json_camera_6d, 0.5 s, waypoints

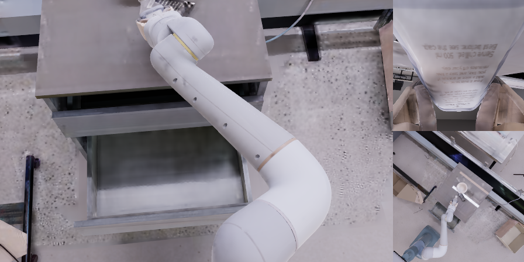R -107 -283 1037, -29 -46 84, -90 43 -8, 58. Camera 1708, 0 -41 -91
{"arm": {"position": [-0.107, -0.283, 1.037], "rotation": [0.322, 0.781, 0.535, -0.901, 0.426, -0.079], "gripper": 0.058}}

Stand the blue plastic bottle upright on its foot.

{"arm": {"position": [-0.103, -0.282, 0.998], "rotation": [0.198, 0.590, 0.783, -0.953, 0.302, 0.013], "gripper": 0.042}}
